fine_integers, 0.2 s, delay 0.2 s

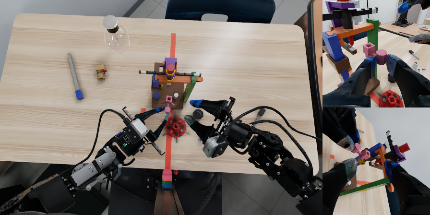R 255 -49 238, 44 88 -17, 62 -16 77, 43. L 257 11 197, 69 -72 -1, -72 -69 -1, 16. Camera 143 19 762, 22 1 -98, 6 -100 0
25464,-4908,23831,-12408,-19378,-19313,4253,25654,1125,19714,17576,-7562,17462,1564

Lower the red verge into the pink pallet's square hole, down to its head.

28135,-3684,27383,-18522,-16052,-15815,3824,28741,965,19648,17701,-7301,18034,0
